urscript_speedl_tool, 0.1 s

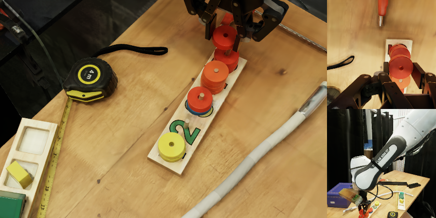R 86 481 366, 2 100 1, 88 -2 -48, 35. Camera 568, 0 89 46, 100 0 0

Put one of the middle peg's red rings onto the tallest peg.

speedl(in_tool([0.003, 0.002, 0.001, 0.00, 0.00, 0.00]), a=5)
rq_move(255)
